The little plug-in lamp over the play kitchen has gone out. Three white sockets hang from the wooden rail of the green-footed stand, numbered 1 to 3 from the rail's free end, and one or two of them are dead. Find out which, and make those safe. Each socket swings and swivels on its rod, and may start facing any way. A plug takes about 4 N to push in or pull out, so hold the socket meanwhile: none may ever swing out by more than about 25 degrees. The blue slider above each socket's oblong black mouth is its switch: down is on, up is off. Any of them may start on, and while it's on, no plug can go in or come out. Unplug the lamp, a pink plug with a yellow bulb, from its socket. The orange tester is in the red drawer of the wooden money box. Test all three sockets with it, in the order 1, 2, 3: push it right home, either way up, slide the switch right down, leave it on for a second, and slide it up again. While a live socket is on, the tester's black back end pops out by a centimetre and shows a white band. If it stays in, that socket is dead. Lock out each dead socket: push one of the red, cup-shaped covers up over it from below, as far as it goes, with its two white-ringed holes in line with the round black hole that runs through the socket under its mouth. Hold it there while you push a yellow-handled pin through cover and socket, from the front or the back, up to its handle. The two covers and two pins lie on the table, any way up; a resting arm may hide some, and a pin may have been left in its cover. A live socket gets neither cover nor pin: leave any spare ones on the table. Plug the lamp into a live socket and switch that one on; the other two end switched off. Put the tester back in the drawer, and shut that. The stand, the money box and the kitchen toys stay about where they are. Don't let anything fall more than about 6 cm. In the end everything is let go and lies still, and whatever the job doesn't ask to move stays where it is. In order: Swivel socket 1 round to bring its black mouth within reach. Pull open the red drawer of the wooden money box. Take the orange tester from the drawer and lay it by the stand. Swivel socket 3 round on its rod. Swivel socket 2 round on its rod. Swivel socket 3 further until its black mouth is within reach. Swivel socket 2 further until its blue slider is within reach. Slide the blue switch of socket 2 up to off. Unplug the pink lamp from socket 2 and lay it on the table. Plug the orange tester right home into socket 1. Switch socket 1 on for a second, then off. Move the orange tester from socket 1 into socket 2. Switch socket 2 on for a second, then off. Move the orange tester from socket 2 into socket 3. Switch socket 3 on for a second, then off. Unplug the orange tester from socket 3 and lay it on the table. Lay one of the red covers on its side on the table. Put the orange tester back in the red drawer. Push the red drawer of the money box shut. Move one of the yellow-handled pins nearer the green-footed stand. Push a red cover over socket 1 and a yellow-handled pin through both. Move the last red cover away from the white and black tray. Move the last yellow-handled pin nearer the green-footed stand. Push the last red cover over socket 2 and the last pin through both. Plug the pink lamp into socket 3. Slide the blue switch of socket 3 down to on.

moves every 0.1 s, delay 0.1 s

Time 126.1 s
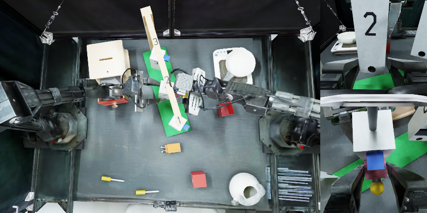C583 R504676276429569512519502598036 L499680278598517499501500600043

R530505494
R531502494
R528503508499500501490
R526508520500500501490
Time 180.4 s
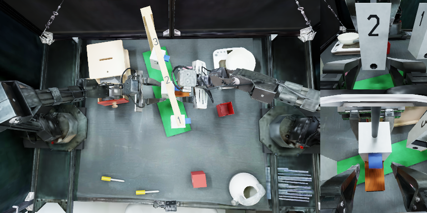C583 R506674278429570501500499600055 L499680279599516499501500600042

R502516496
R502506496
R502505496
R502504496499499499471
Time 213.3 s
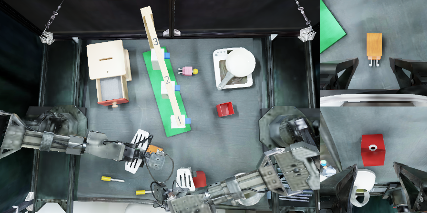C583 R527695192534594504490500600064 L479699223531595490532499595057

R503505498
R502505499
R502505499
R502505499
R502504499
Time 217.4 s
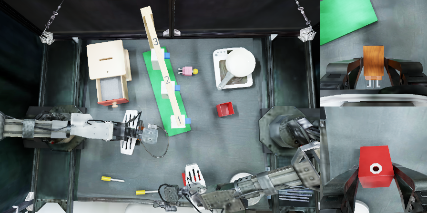C583 R522703194487599498480499598049 L473692242532595497511500599035

R484493503498498514490 L477486534500493500490
R487493503498499511490 L482490526500494500490
R487494503498499511490 L481490525500495500490
R485494504497499513490 L478490528500495500490
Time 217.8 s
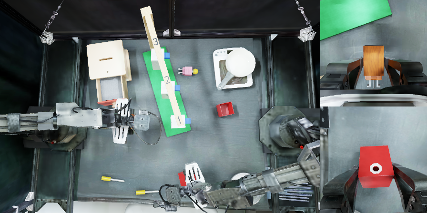C583 R518703195474596495477498597049 L467687252533594499505500600035

R483494504497498514490 L475488534500494501490
R486493504498499511490 L481492526500495501490
R486493505497499511490 L480493525499495501490
R484494506496499512490 L478493528499495501490
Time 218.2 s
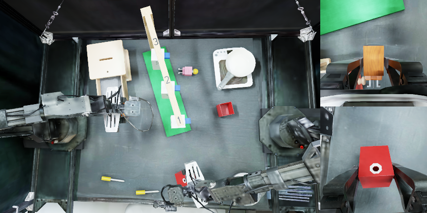C583 R515702194462592491473498596049 L460683262533594501500499600035

R481494507496498514490 L475492534499493501490
R484494506497499511490 L481495525500494500490
R485494506496499511490 L480498524499495500490
R483494505495498512490 L477500527499496501490
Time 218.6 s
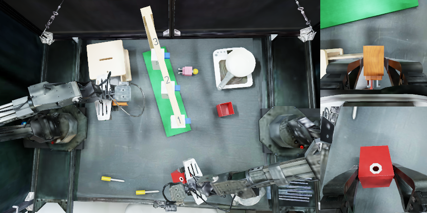C583 R511702195452587487471498596049 L454680272533594503494499600035

R481493506495498513490 L473500534499493501490
R484493505496498510490 L479501525499494501490
R481494506495497512490 L482511520499495500490
R476495507493496516490 L482522520499496500490
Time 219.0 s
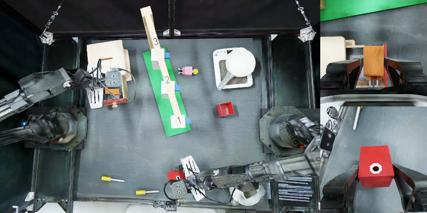C583 R506701196441578479466499594049 L447680282533594504489499599035

R472496509492495520490 L486518515499496500490
R472499510493494520490 L492511507499497501490
R472500510492495520490 L497506500
R473501509492495519490 L499504499
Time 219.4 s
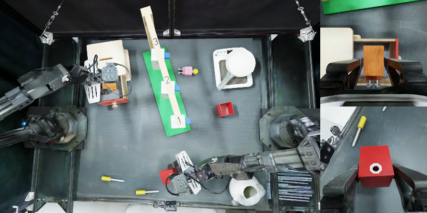C583 R499700197428562469460499592049 L444684286533594506485499599035

R474502508491494519490 L499504499
R475504509490494518490 L499504498
R481509508492495512490 L499503498
R486512506495497506490 L499502498
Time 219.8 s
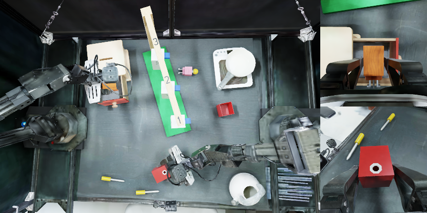C583 R491701199420542458453499588049 L443685286533594505485500599035

R489510503497499503490
R491508502497499502490
R491506503498500502490
R492502505
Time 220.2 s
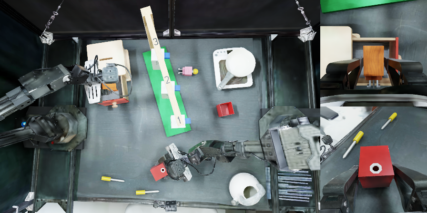C583 R489706199420538454450500587049 L443685286532594505485500599035

R492501505
R493502504
R493504504
R494505505
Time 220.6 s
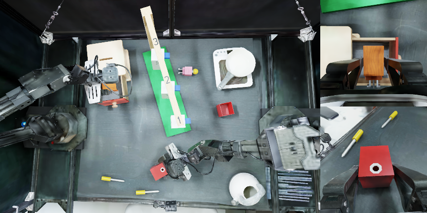C583 R489708199420537453450501587049 L443685286532594505485500599035

R495505505
R495504505
R495504505
R496504505
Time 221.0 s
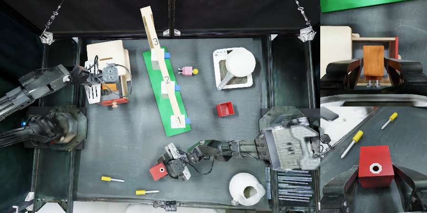C583 R488708199419536453450500587049 L443685286532595505485500599035

R496504506
R496504506
R497504505
R499504505
R499504505
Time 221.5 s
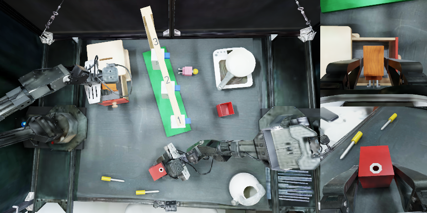C583 R488708199419535453450500587049 L443685286532595505485500599035

R500504505
R500504505
R500504505
R500504505
R500504505
R500504505
R500504505
R500502503 L500509501
R500501501 L501518501
R500501501500501499517 L501523501
R500501501500501499517 L501524502
R500499501500500500512 L501519501
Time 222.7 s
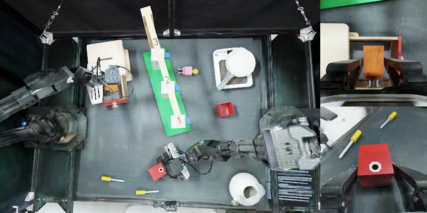C583 R488709200419537454451500587058 L444691286532595505485500599035

R499496499 L500514501
R509487503 L500510500
R519480507 L500509500
R525472512 L500506500
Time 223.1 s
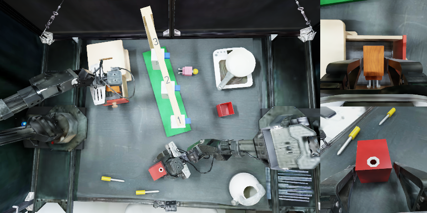C583 R491708202419538455451501587064 L444696286532595505485500599035

R526470514 L500503500
R512466502500502498472 L500501500500501500514
R498463490501504494472 L499502500500501500511
R493467482502503494483 L499501500500501500507
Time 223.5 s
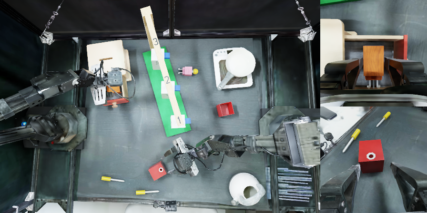C583 R496701206419540457454502589047 L444696286533594505485500599042

R486474472503504492500
R479480467503506490500
R483483471502505493500
R482486470502506491500 L500489501
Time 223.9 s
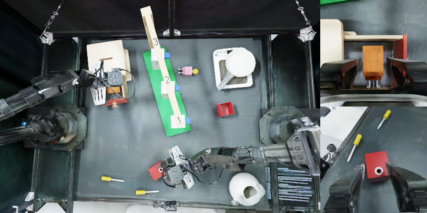C583 R490695197423553465461503592037 L444697286533594504486500599046

R479490470503508488500 L500477500
R476490468504509485500 L501467502
R477491465505509485500 L503463503
R477490469504508486500 L503470489504499501460
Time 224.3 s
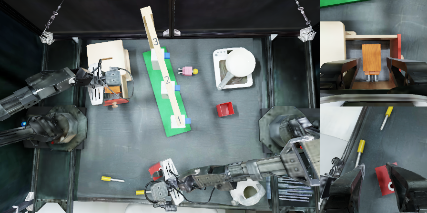C583 R483695189431569477473504596037 L443689285532595503487501599046

R479490473504508487500 L503478475506499504460
R483490480503506491500 L506485471506502504469
R484490480502505492500 L505492468507502505489
R484489480502505492500 L502497470507500506500
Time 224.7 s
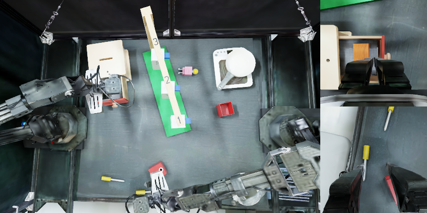C583 R477696183442580487482503598037 L444684276526596510484494599000

R486489481502505493500 L502500469507502506500
R490489483501503495500 L501501476506502504500
R492491486500502497500 L500505483505501503500
R493493488500502498500 L500507488503500503500
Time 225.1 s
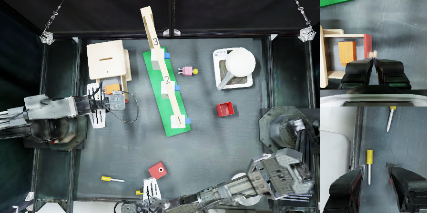C583 R473697179450586493488501599037 L445685267521596516486487598000

R494494489501502498500 L500508490503500503500
R495492490500502499500 L500508492502500502500
R496491489500501500500 L500506493
R496491490499500500500 L501505494502500501500
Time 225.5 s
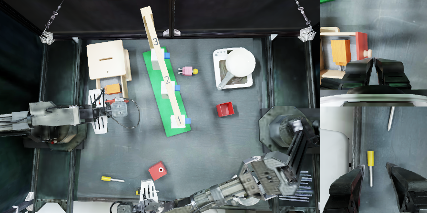C583 R471699178454589496492500600037 L444687264519597518486485598000

R496490490499500500500 L501505494
R496490491500500500500 L501506494502500502500
R496489492 L501505495
R497487492 L501503497
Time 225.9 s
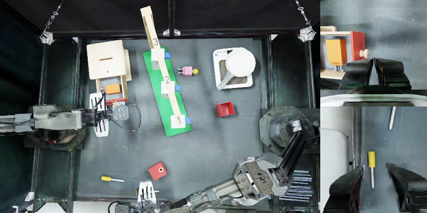C583 R471701178457590497493500600037 L444689262517597519486483598000

R498486492
R498485492499499503500
R498485492499499503500
R498486492499499503500
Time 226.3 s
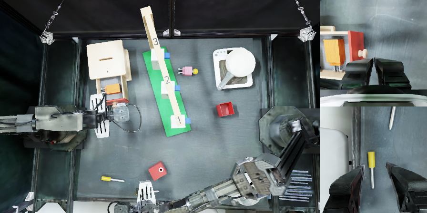C583 R470701178457590498493499600037 L445689261517597519486483598000

R499489493
R499490496
R498491498
R498492500
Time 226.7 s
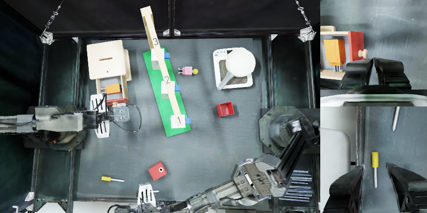C583 R471700176456590497492499600037 L445690261517597520486482597000

R499495500
R500495500
R500495500
R499497501
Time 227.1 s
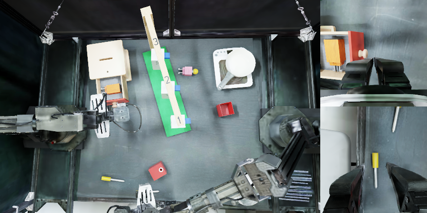C583 R470698176455589497492500600037 L445690261517597520486482597000

hold
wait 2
R498515501500502500500 L500514501
R496530501500503500500 L500527501
R498532502 L499525501
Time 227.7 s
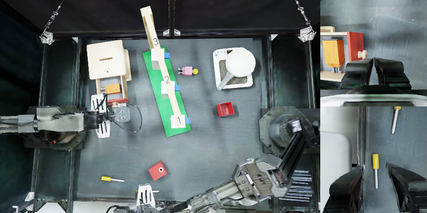C583 R469698175453588496495501600037 L445693261517597520486482597000

R500541503502501497500 L498524506
R500545504502501497500 L498525510
R500542504501500497500 L495519522
R501537504501500497500 L493510532
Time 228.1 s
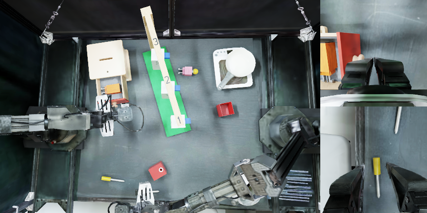C583 R468707175453588497495501600037 L445701264518596520487483598000

R502528504502500497500 L492503538
R503522505502501497500 L491502539
R503517505501501497463 L492501538
R503515504501500498463 L494500538
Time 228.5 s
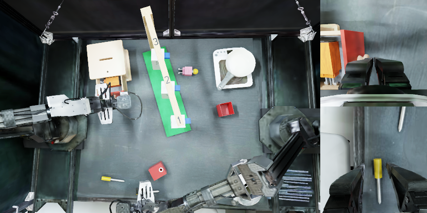C583 R468711175453588497495501600023 L442702276516597519488483598000

R503516505502500498477 L497498536
R503515505502500497500 L497498533
R503514505501500497500 L498498528
R503513504 L498498525
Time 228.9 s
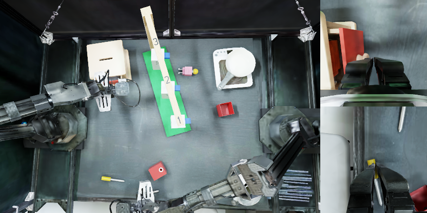C583 R467711175453588497495501600000 L441703287516597519487483598000

R503503505501508498500 L499497516
R503492506501516498500 L500497509
R509486506502520498500 L502496503503507500500
R513480503501521499500 L502494500505514502500
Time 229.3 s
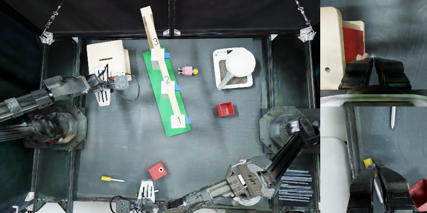C583 R468711178456589504509500600000 L440703290516597519488483598000

R518477500501520501500 L503493496507519503500
R520474500500520502500 L503491491507521503500
R521473502500520503500 L502492487506521504500
R523476505501520502500 L502494486506521504500
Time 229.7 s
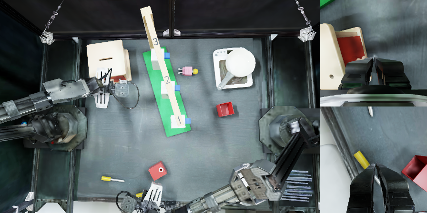C583 R475707180460590518540499592000 L442700288517596522513475596000

R524480506501520502500 L503495484506521504500
R525482507501520502500 L504496483506521504500
R525484509501520502500 L505497481506521504540
R525486510501520501500 L506497481506521504540
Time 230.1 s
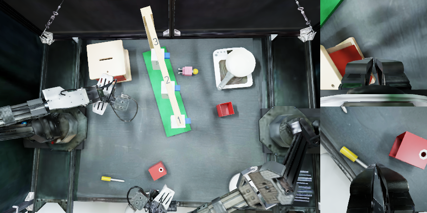C583 R484704184466589530563498578000 L444699282519595525538470587011

R525488511500520501500 L508497480506521504540
R525489512500520501500 L508498479506521505534
R524490513501520501500 L508498478507521505521
R524491512501520501500 L509498478507521505509
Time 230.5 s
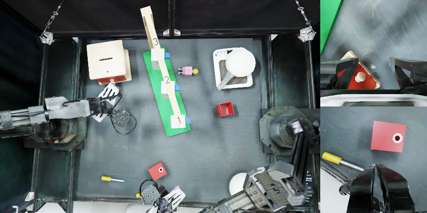C583 R491703188474589537580498560000 L447698276520594527558466574060

R525493512501520501500 L510498477506521504500
R525493513501520501500 L511498477506521504500
R525494514501521501500 L512498476506521504500
R524495513500521500500 L513498475506521505500
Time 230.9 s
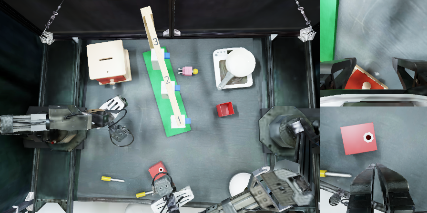C583 R500702194486588545594498534000 L451697266523593528579465551065

R524495514500521500500 L515496475506521504500
R524496516500521500500 L516496474507520504500
R523497517501521500500 L517496473507520503500
R523498519501522500500 L517496472506521504500
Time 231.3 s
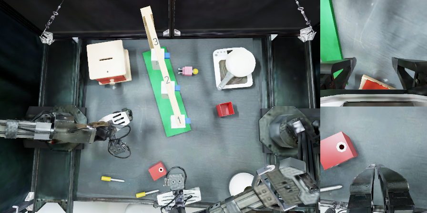C583 R508703198496588547599498511000 L456697258525592529589467530065

R523498519501522500500 L517496473506521504500
R523498518500521500500 L517496472506521504500
R524499518500521499500 L518495471506520503500
R524499518500522499500 L517495469506521503500
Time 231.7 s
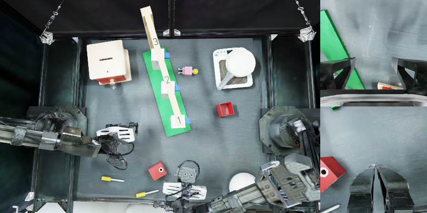C583 R517703205510588546598499480000 L462696247528592529596471500065

R524500518500522499500 L518495469506521503500
R523501517501521499500 L518495469506520503500
R516500512501514499500 L513495480504513502500
R516502512500514499500 L506496491502506501500
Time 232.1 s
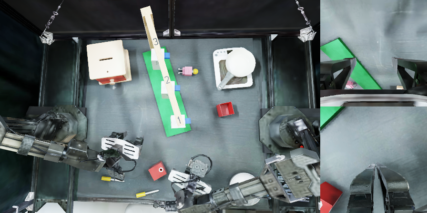C583 R523704210521588543591499459000 L467696237530591528594476477065

R518504512500516499500 L503497499
R514503511500513500500 L501497500
R510506508500511499500 L502497500
R507509504501509499500 L502497500
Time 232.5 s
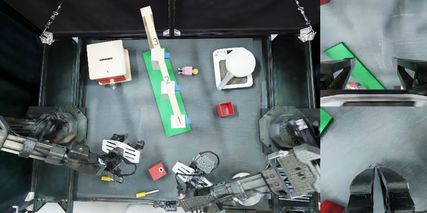C583 R528706213527588539583499444000 L468696236530591528594477474065

R506511504501508499500 L502497500
R506512503501507499500 L501498500
R506512504501505498500
R505511504501503498500
